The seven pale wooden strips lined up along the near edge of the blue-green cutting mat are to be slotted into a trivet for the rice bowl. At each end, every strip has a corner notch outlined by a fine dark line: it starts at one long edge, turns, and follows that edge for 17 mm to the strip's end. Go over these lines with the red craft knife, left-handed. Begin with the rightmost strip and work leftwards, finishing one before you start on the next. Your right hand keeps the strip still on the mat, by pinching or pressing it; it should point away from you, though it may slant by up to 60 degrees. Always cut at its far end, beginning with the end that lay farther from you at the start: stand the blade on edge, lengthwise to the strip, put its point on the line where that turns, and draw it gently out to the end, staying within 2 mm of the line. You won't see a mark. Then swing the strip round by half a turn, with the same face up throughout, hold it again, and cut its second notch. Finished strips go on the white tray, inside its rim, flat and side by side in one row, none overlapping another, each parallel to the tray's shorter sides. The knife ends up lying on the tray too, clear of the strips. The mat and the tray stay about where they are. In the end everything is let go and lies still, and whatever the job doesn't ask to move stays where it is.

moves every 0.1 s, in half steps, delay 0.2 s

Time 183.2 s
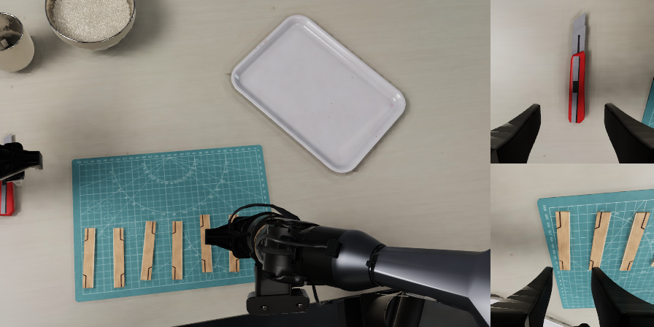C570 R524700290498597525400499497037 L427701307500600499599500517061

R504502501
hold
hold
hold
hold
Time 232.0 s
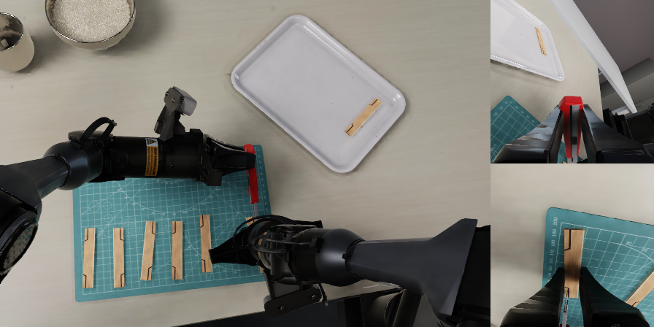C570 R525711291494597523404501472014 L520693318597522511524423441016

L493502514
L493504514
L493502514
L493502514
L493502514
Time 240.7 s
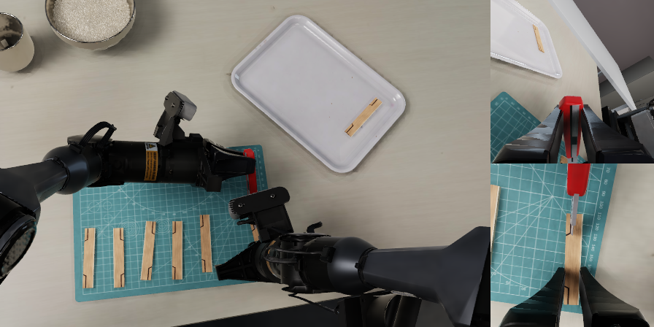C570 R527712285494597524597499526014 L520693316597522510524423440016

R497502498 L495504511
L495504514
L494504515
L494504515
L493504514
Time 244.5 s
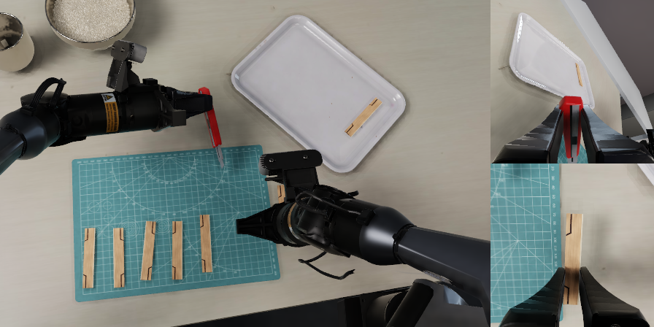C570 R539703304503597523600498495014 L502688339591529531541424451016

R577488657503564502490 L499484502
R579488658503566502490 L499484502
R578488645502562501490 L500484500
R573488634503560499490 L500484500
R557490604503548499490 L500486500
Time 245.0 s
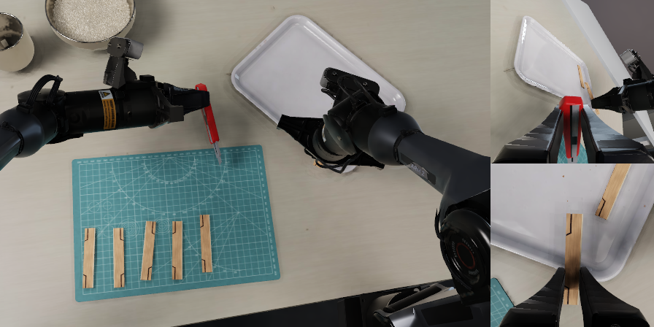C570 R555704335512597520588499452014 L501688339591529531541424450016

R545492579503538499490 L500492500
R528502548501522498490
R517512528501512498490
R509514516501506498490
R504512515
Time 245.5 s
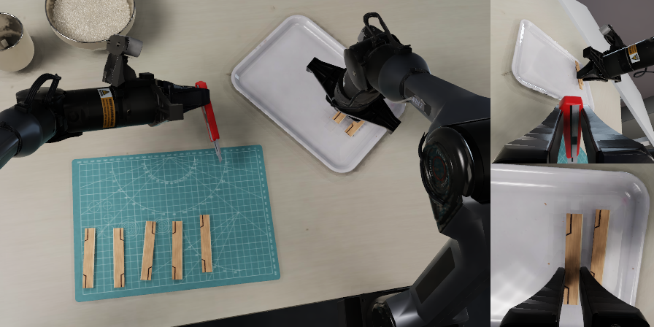C570 R561707346516597516576498436014 L501686339591528531541424450016

R503502517506502499490
R502496516507502500490
R503490514507502500490
R501488513
R502488511
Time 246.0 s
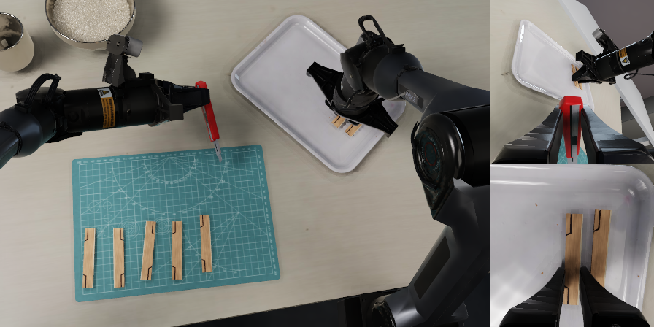C570 R562710346517597515576497435014 L501686339591528531541424450016

R502488511
R500488510
R500490510
R499490509
R500490507
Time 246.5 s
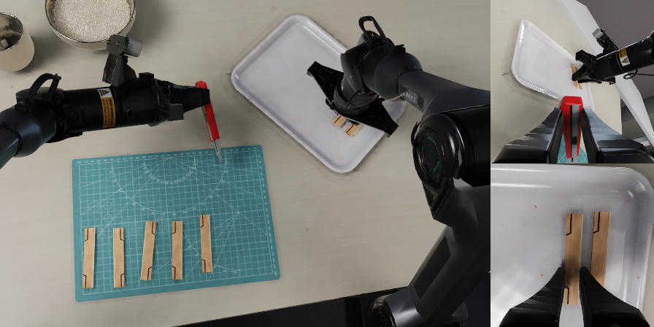C570 R562710347517597515575497434014 L501686339591528531541424450016

R498492506
R499496504
hold
hold
hold
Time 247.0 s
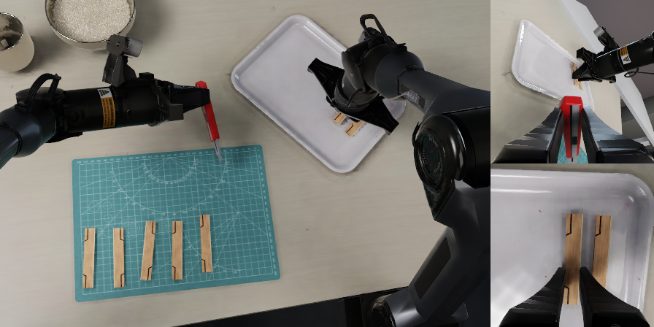C570 R562709348517597517575498434014 L501686339591528531541424450016

R500506500
R498510499
R498512499
R499514497
R499516494
R500516493
R501512491496498499514
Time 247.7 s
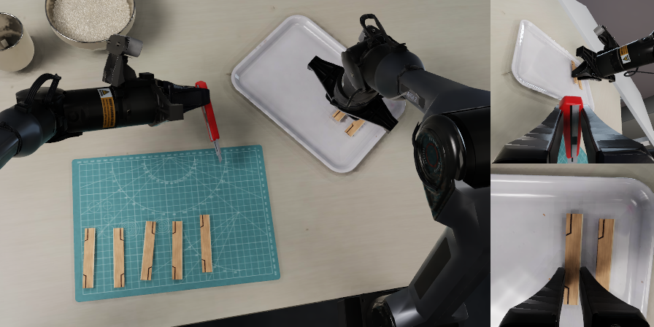C570 R562709349517597519575500434014 L501686339591528531541424450016

R502510489496498499507
R502496489494498498505
R500480490
R499468487494496501500
R497460486494494501500
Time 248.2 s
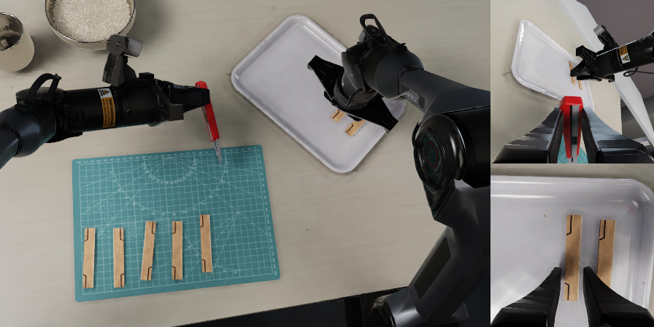C570 R562707349517597519576500435021 L501686339591528531541424450016

R492470476492480502500
R488482468492470502500
R482492456489448502500
R476502440485432504500
R465506428482410502513
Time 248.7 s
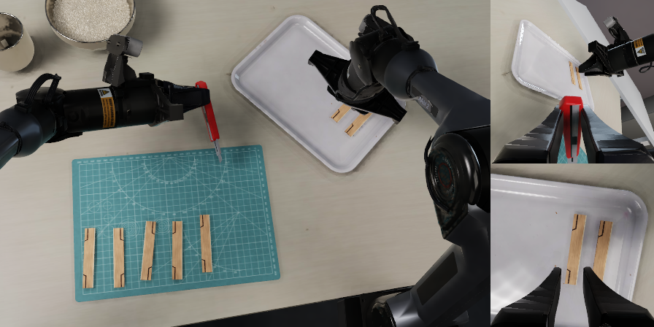C570 R560701346512597520587499451021 L501686339591528531541424450016

R456506422481394504513
R445504417482376502507
R437506408480362501500
R429506401477354494500
R429508398475352490500
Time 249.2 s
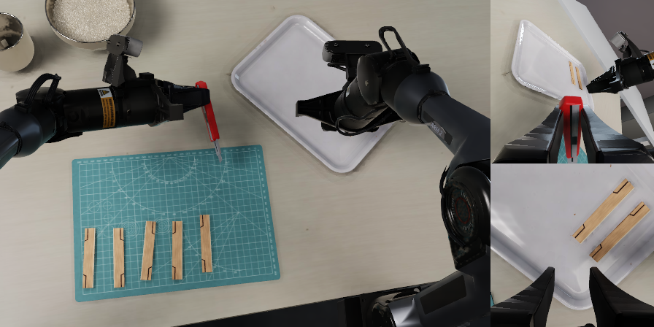C570 R551700332497599513596499528033 L501686339591528531541424450016

R427508397479350485500
R428508400480350484500
R427508402484352482500
R427508404487352479500
R428506410494350477500
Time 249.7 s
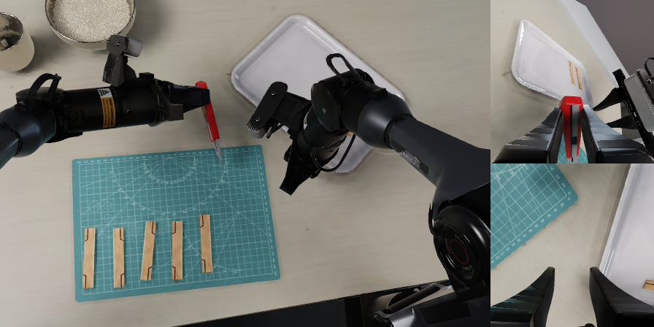C570 R535701315500600501524500597033 L501686339591528531541424450016

R428506414500350476500
R428504422504352476500
R427504426507354478500
R430504436510364482500
R433508442511372483500
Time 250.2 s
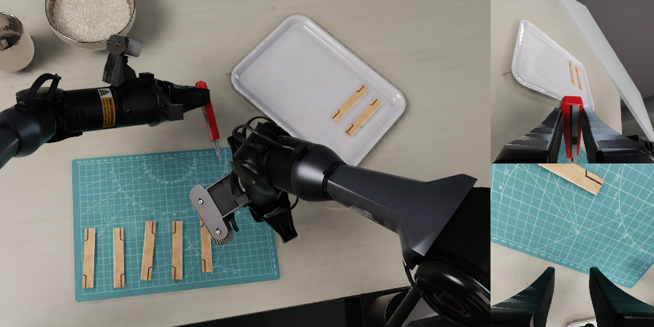C570 R521701300509599508436500576033 L501686339591528531541424450016

R438508453512388489500
R442510461512402493500
R457512471508424496500
R468516476506440495500
R485516483502462494500
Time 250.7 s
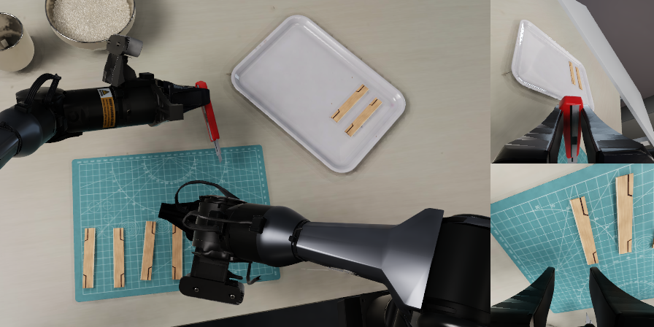C570 R508701292502597522401500512033 L501686339591528531541424450016

R495518487500474493500
R504516491500486493500
R508516491500492493500
R510516492499496494500
R510516492497496493500
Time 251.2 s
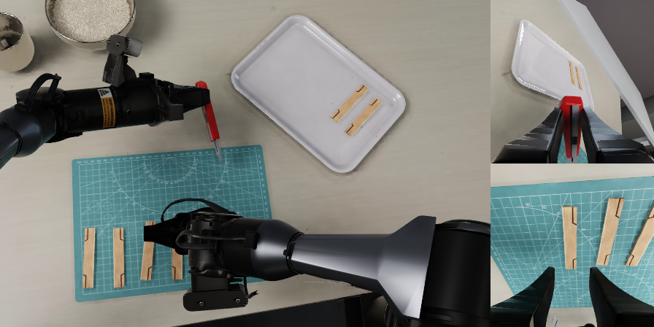C570 R505701291498597525400500495033 L501686339591528531541424450016

R510516492497496493500
R507512493499498494500
R506508495
R504504498
hold
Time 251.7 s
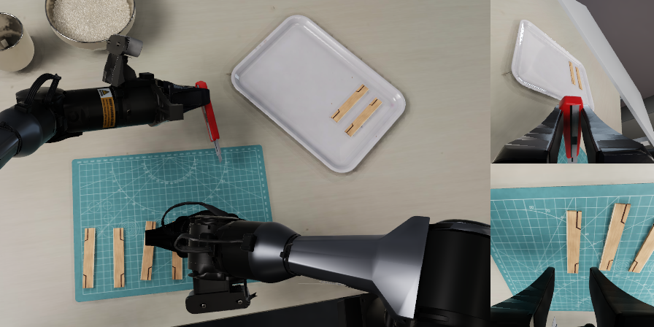C570 R506703290501597524400502493033 L501686339591528531541424450016

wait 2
R500506500
R500512500
R499522502500498500500
R498526503
R495530504
R495532504
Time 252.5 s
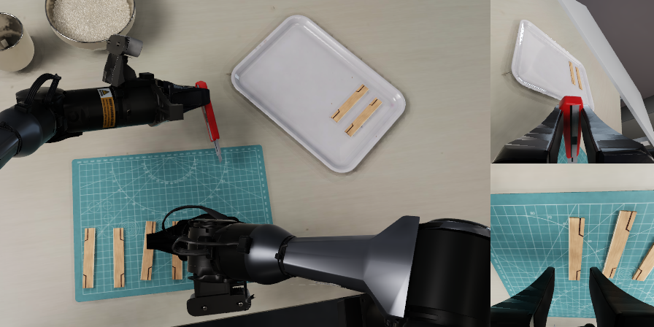C570 R506706290501597524400503492033 L501686339591528531541424450016

R495528504
R498524503
R498516503
R499510502
R499504502
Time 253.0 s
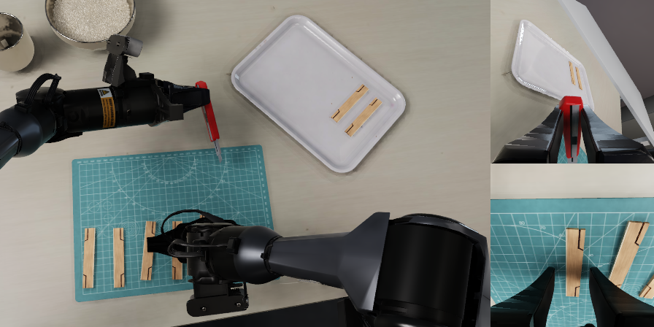C570 R506711290501597524400503492033 L501686339591528531541424450016

R499504502
R500504500
R500504500
R500504500
R500504500
R500502500500498500466
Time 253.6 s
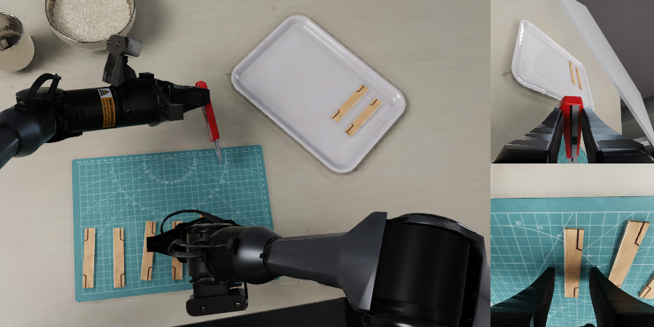C570 R505711290500597524400502492033 L501686339591528531541424450016

R500498500500498500466
R507488500499498497481
R510476500501500496487
R526472501501496496487 L502500497
R540470501499492497487 L506502492500502500490
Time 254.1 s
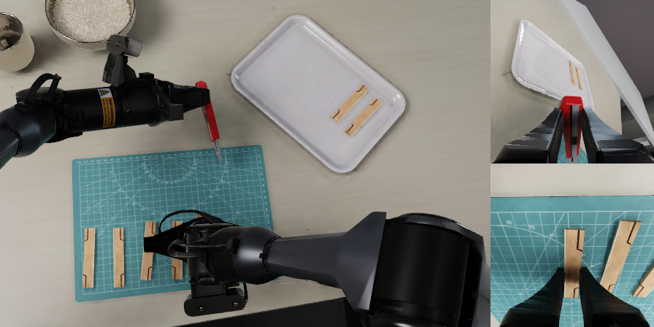C570 R505711290499597524401501490014 L501686339591528531541424450016

R561474503500484500490 L517502478501506498490
R577480504499480502490 L528502466501510498490
R580486504499478502490 L540502448502514497490
R573488503499478504490 L551502436502518497490
R548496504501484506490 L556508429503520495490
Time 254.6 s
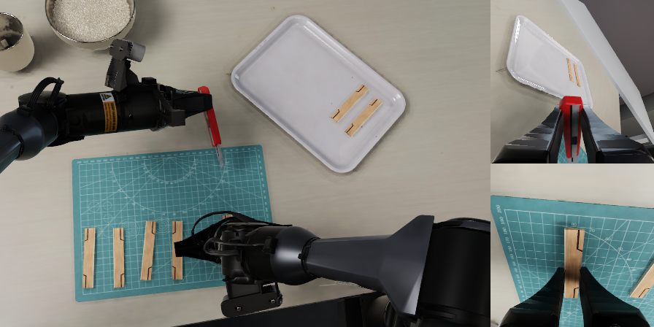C570 R519709290500597523402505480014 L504687335592528528539424448016

R524504504501490506490 L558514426502522494490
R504508505502494508490 L554520431502520494490
R497508508503496507490 L549524434501518496490
R498506506 L539526449499514497490
R499502504 L529526461498510499490
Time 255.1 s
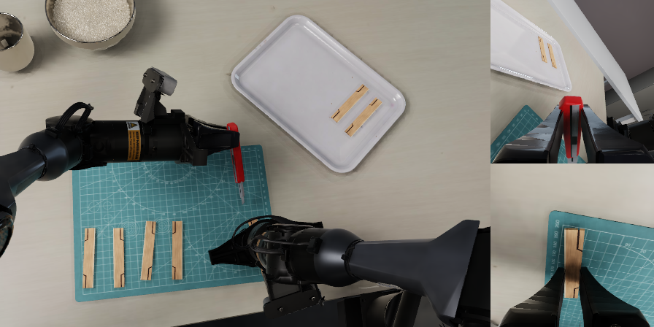C570 R526711290496597522404503472014 L515688321596523515528424441016

L515522479
L508518488
L504516493
L503514495
L502514494
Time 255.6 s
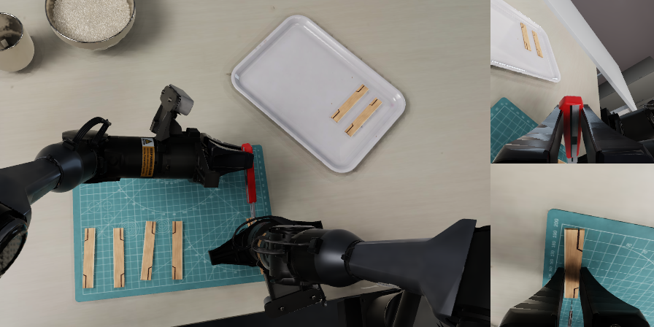C570 R525711290495597523404502472014 L519689317597522512525425439016

L502516494
L501512496
L501508498
hold
hold
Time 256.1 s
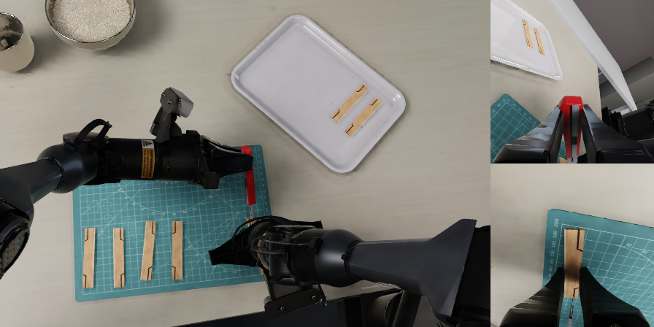C570 R525711290495597523404502472014 L518691317597523511525424440016

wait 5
L499502497
L498504496
L498508496
L498512496
L498512499
L498510499
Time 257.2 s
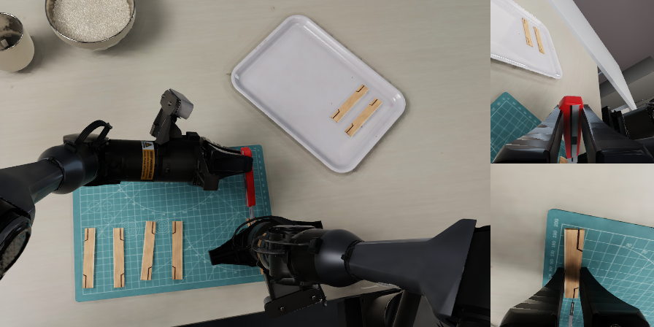C570 R525711290495597523404502472014 L518692316597523511525424440016

L497506501
L496504502
L495506504
L497506505
L496506507
L496504509
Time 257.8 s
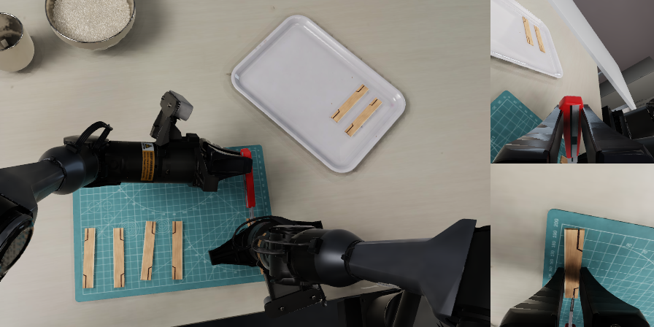C570 R525711290495597523404502472014 L519692316597522511524424440016

L494504513
L494504513
L493504514
L493504514
L493504514
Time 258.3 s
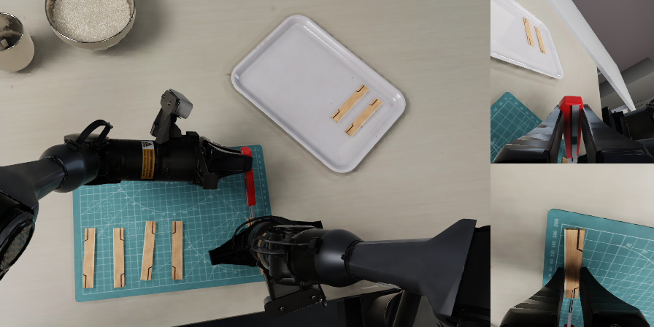C570 R525711290495597523404502472014 L518692317597522511524423441016

L492504512
L492504512
L492504512
L493504514
L493504514
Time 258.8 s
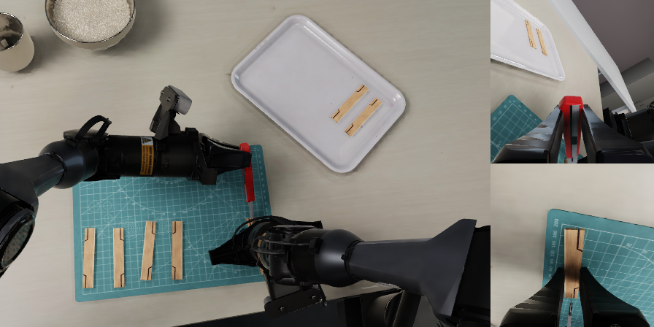C570 R525711290495597523404502472014 L518692319597522511524423441016

L491504513
L491504513
R503498502 L493498514
R503498502 L493492514
R502486501 L488490518499498504490
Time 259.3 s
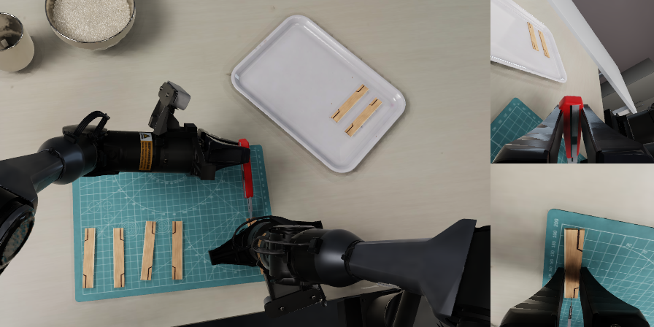C570 R525711290495597523404502472014 L518692320597522511524423441016

R502476501 L481490524499494504490
R503468502500506500490 L471484536501490506490
R501464503500512500490 L462476545503486507490
R498470503502528501490 L453470555503482507490
R493476503501542503490 L450466560503478507490
